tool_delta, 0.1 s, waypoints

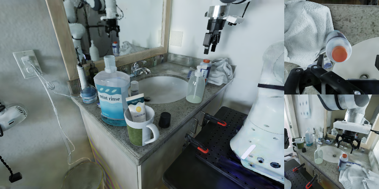R 366 187 768, 0 100 -3, -71 -2 -70, 88. Camera 379, -1 50 87, 100 1 0

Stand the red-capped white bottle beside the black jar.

R490490510502497500500
